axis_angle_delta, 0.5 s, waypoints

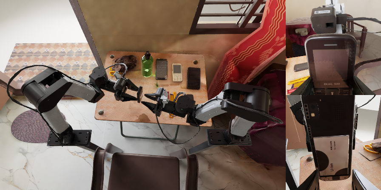R 152 16 142, 36 93 -6, 93 -36 -5, 38. L 166 54 171, -34 -94 -1, -94 34 1, 45. Camera -151 22 843, 42 1 -91, 0 -100 -1

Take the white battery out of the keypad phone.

right position: 0.1 0.3 1.1; rotation: 0.80 -0.59 0.04 3.2; gripper: 3.7
left position: 0.0 0.0 0.0; rotation: 0.05 -0.03 1.00 0.1; gripper: 3.4
